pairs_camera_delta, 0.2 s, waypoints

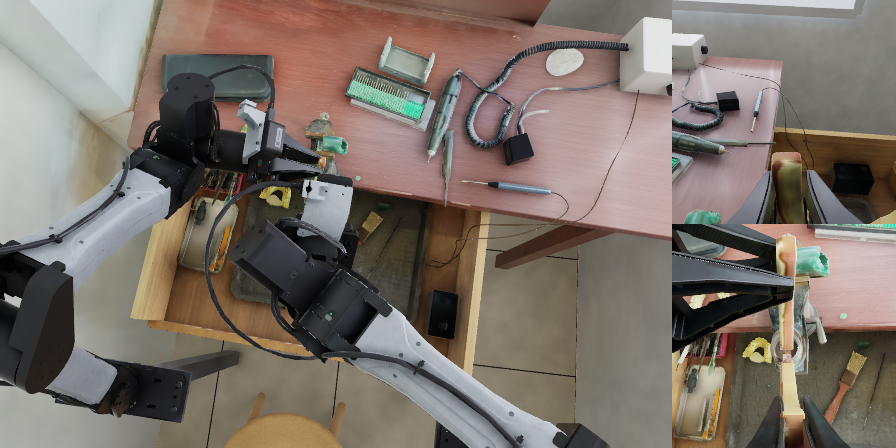R -30 -11 703, -3 -52 85, 98 14 12, 9. L -32 -85 717, 98 14 14, -9 96 -27, 17. Camera 871, 0 -20 -98

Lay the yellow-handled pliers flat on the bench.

R: position x=-4 y=-6 z=-5 rotation rx=+1.3 ry=+1.6 rz=-0.8 grip=-9 | L: position x=-1 y=-6 z=+2 rotation rx=-4.6 ry=-1.1 rz=-0.8 grip=-17
